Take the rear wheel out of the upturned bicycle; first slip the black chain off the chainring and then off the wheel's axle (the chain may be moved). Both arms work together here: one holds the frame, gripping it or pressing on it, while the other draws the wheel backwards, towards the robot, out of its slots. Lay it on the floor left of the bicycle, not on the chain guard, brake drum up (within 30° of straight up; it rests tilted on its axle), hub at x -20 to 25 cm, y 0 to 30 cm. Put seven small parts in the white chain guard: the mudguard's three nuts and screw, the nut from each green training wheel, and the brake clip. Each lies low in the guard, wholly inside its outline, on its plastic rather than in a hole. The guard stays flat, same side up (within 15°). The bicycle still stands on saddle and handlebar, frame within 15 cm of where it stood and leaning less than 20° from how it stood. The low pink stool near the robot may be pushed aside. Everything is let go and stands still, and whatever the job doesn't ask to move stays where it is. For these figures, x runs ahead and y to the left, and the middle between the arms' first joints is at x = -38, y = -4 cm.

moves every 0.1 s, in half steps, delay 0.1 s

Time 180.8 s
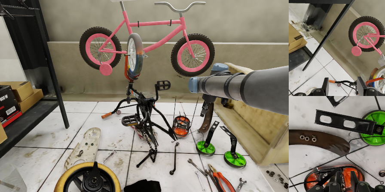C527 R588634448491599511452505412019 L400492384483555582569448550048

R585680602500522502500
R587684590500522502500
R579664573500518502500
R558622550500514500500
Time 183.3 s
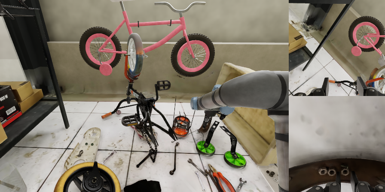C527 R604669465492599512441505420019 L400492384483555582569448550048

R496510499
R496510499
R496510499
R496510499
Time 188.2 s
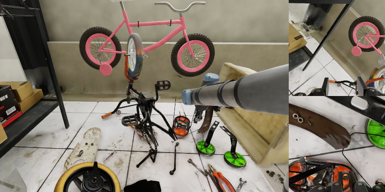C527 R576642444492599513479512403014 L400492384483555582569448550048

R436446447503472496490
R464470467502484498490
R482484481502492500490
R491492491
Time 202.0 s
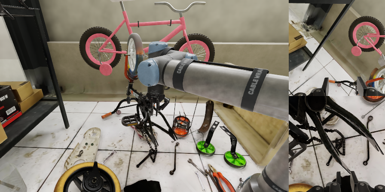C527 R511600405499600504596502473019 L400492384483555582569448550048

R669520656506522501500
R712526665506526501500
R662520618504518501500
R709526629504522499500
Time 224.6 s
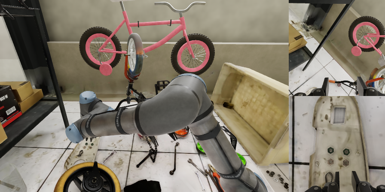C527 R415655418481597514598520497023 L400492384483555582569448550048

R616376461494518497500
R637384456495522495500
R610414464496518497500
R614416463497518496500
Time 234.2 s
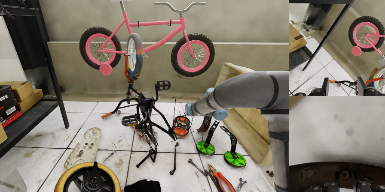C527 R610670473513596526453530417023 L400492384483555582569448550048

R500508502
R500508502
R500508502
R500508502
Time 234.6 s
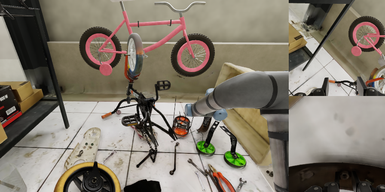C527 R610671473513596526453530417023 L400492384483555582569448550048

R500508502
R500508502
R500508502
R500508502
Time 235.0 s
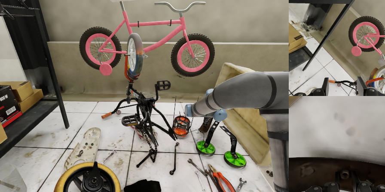C527 R610672473513595526453530417023 L400492384483555582569448550048

R500508502
R500500500
R500500500
R500498498
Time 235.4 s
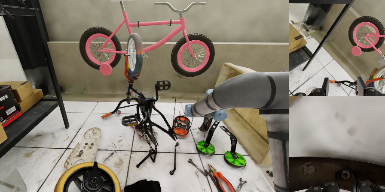C527 R610672474513595527453530417023 L400492384483555582569448550048

hold
R500500498
R500502500
R500502500500500500477
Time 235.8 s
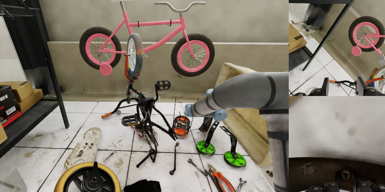C527 R610672474513595527453530417023 L400492384483555582569448550048

R500502500500500500477
R498502500500500500477
R498502498
R498502498500500500485
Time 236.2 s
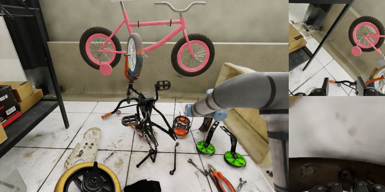C527 R610672474513595527453530417015 L400492384483555582569448550048

R498502498500500500485
R498502498500500500485
hold
hold
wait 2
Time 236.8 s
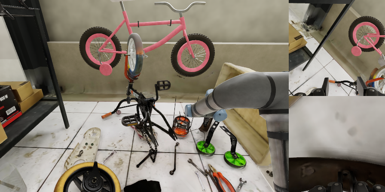C527 R610672474514595527453530417015 L400492384483555582569448550048

R495472495
R491444491500496500490
R468416467498486500490
R445394444498476498490
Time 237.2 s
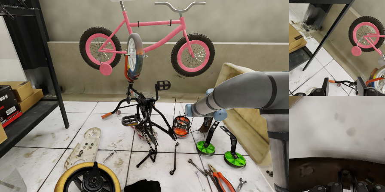C527 R610670473513595527454530417015 L400492384483555582569448550048

R422388419498466498490
R408386403496460497490
R399388392496456497490
R421414415496466497490
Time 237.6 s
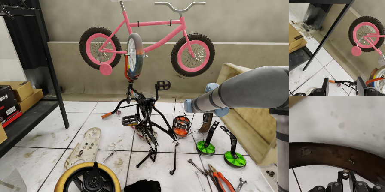C527 R602658465511596527464529411015 L400492384483555582569448550048

R419416413498464498490
R415414410498464498490
R406406401496460497490
R399400392496456497490
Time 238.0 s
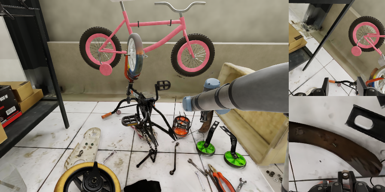C527 R591647454508596527479528406015 L400492384483555582569448550048

R394396387496454497490
R419420413496464497490
R443444440498476500490
R468468466500486500490
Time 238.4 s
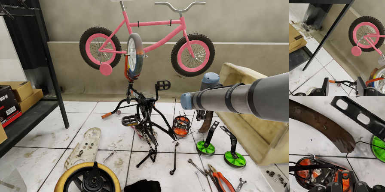C527 R580636441504596527496527404015 L400492384483555582569448550048

R484482482500492500490
R491490491
R497494496
R498496498
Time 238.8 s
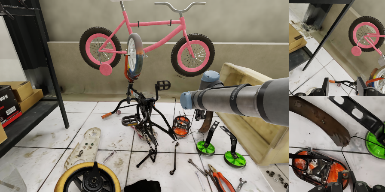C527 R577633438503596527500527404015 L400492384483555582569448550048

R498496500
R472466470498488500490
R445434442496476499490
R419408413496464499490
R403392394496458499490
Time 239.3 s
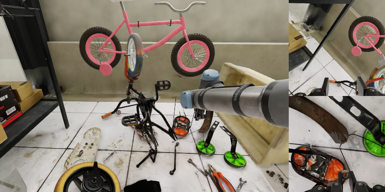C527 R574630435502597526504526403015 L400492384483555582569448550048

R421414413498466500490
R417414408498464498490
R416412404496464497490
R407406395496460497490
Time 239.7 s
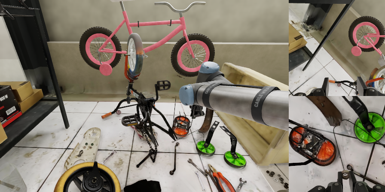C527 R564619424499597525519525405015 L400492384483555582569448550048

R400398388496456497490
R421418413498466498490
R419416411498464498490
R417414408498464498490
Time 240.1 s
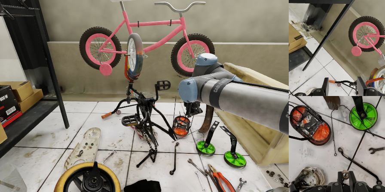C527 R553608412496597523535523409015 L400492384483555582569448550048

R409406399496460497490
R402398390496456497490
R423420413496466497490
R421418411496464499490
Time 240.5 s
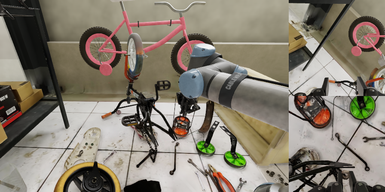C527 R542598400494598520549521415015 L400492384483555582569448550048

R417414408496462499490
R409406399496458497490
R402398390496456497490
R423418413498466498490
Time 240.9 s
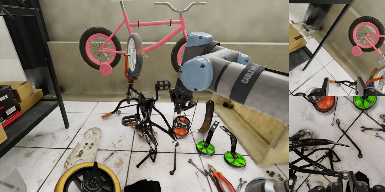C527 R532588390492598518562519424015 L400492384483555582569448550048

R432428422498470500490
R441434430498474500490
R456452450500480500490
R471466464500486500490
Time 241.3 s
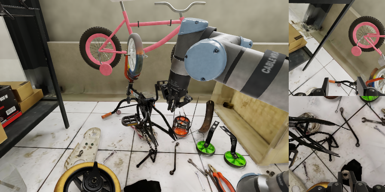C527 R523579380490598515572518433015 L400492384483555582569448550048

R485478480500492500490
R493488489
R497492496
R498494498
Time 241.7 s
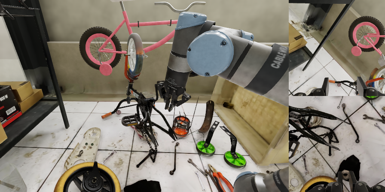C527 R520576376490598515575517436015 L400492384483555582569448550048

R500494498
R500496498
R500496498
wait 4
R489500507
R459508523502494500490
R409524548502486500490
R351546577502476500490
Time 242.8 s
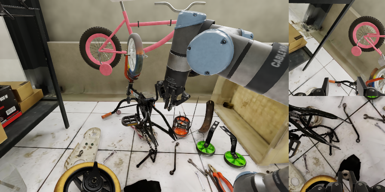C527 R518576377489598515575518437015 L400492384483555582569448550048

R293574602504468501490
R325566586502472500490
R289596597504466499490
R256630605504462499490
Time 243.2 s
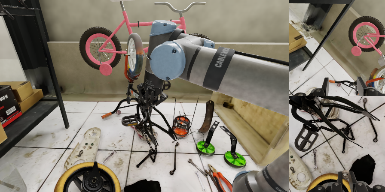C527 R498582387488598515582519445015 L400492384483555582569448550048

R299612584504468499490
R268652590506462499490
R328620564504472501490
R297662570504466501490
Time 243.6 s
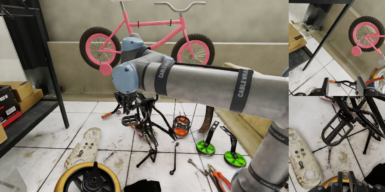C527 R472596398486598515589519458015 L400492384483555582569448550048

R346628550504474501490
R315676554504468501490
R360640540504474501490
R333684540504468499490
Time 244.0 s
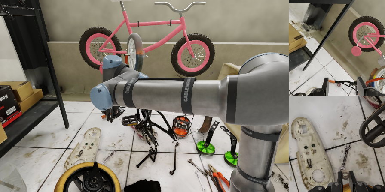C527 R451613405484598515593520470015 L400492384483555582569448550048

R324718537506464499490
R357684527504472499490
R358704523504470499490
R371702515504470501490
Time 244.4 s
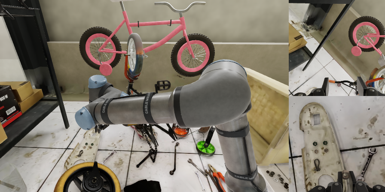C527 R431635410482597515596520483015 L400492384483555582569448550048

R386694509504472501490
R413660504504478501490
R443612503502484500490
R467570502502492500490
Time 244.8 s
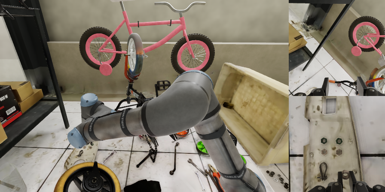C527 R417657411481597514598520494015 L400492384483555582569448550048

R484538500
R492520499
R496512499
R498508500
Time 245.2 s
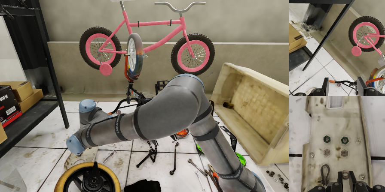C527 R414663411480597514598521497015 L400492384483555582569448550048

R500506500
R500506500
R500506500
R500506500
R500504500
hold
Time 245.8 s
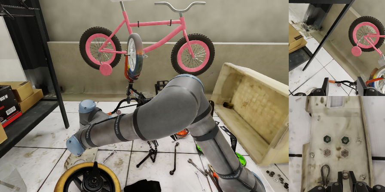C527 R414663411480597514598521497015 L400492384483555582569448550048

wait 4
R500510502
R497520504
R495528505
R495532505
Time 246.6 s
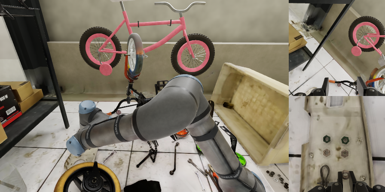C527 R414664411480597514598521497015 L400492384483555582569448550048

R495530505
R495528505
R495524505
R495524505
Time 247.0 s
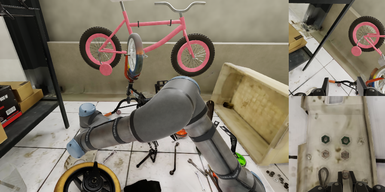C527 R413668412480597514598520497015 L400492384483555582569448550048

R497518506
R497512506
R499506504500500500514
R499502504500500500508
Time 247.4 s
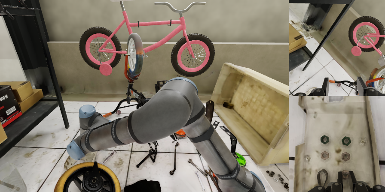C527 R413671412480597514598520497015 L400492384483555582569448550048

R499500504500500500508
R502500502500500500508
hold
hold
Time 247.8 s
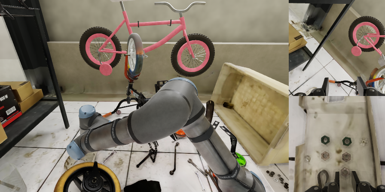C527 R413671412480597514598520497023 L400492384483555582569448550048

hold
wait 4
R502470500
R504442497
R513406492498500500493
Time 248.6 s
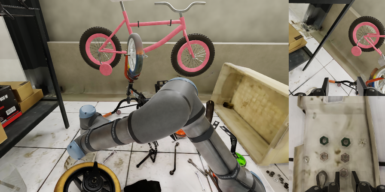C527 R413671412481597514598520497022 L400492384483555582569448550048

R519380490498500500493
R551372481498502498493
R580372472497502496490
R608378464495504493500
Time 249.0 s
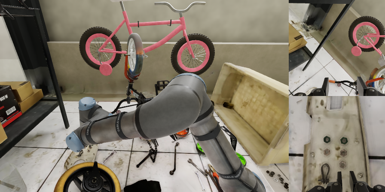C527 R416658411481597514598520496016 L400492384483555582569448550048

R629386459495504493500
R639390456493506493500
R609418466495504493500
R612418464495504493500
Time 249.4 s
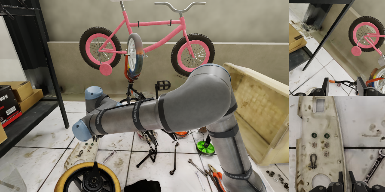C527 R430644407484598512598517494012 L400492384483555582569448550048

R616418465495504493500
R628410461495506493500
R639402458493506493500
R645398455493506491500
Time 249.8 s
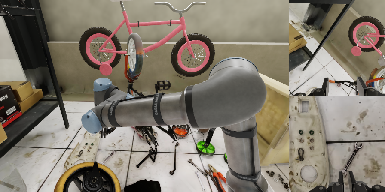C527 R444634403487599510599514492012 L400492384483555582569448550048

R612422464495506493500
R614422465495504493500
R616420463495504493500
R628410461495506493500
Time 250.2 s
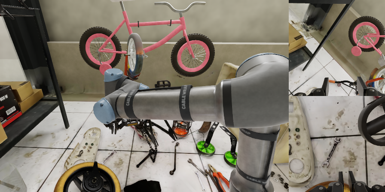C527 R460624398490599508599510490012 L400492384483555582569448550048

R639402458493506493500
R645398455493506491500
R647398453493506491500
R614422465495504493500
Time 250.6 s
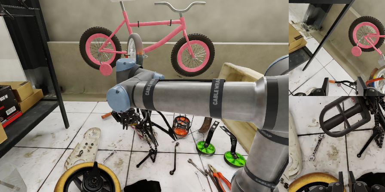C527 R476612393494600505599507487012 L400492384483555582569448550048

R614422465495504493500
R616420463495504493500
R612422464495504493500
R607422466495504493500
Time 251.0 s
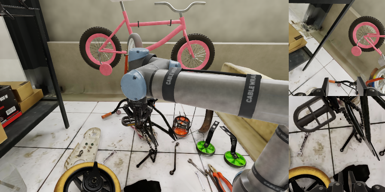C527 R490603389497600503599503485012 L400492384483555582569448550048

R578442474497504496500
R551460483
R528476490
R513486496
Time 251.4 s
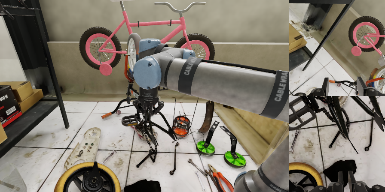C527 R501595386499600501599501483012 L400492384483555582569448550048

R506492499
R502496498
hold
hold
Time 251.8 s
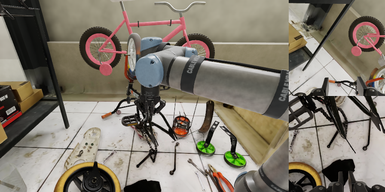C527 R502594385500600501599501483012 L400492384483555582569448550048

hold
R503498508
R513502536500502500500
R532508577500506502500
R558518627500512502500
R594528676500516502500
R634540718500520502500
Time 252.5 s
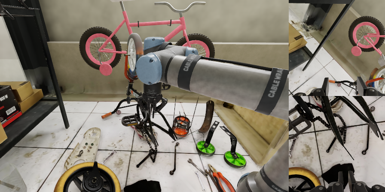C527 R505595393499600501598501481012 L400492384483555582569448550048

R617534679500516500500
R657544700502518500500
R702556713502520500500
R671548670502516500500
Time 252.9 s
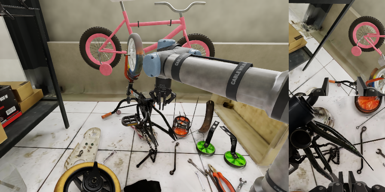C527 R521600417499600501596501473012 L400492384483555582569448550048

R722560683502520500500
R670546632502514500500
R721560642502518500500
R672546604500512500500
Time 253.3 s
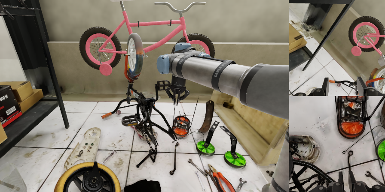C527 R541605436499600502594502467012 L400492384483555582569448550048

R725562613500516502500
R768572608500518500500
R725560584502514500500
R748568575502516500500
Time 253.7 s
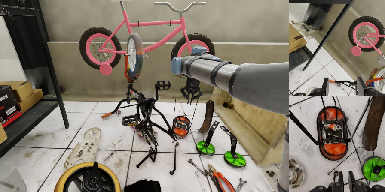C527 R570613451499600502592502460012 L400492384483555582569448550048

R746568559502514500500
R692554542502512500500
R678550530500510500500
R637538518500508500500
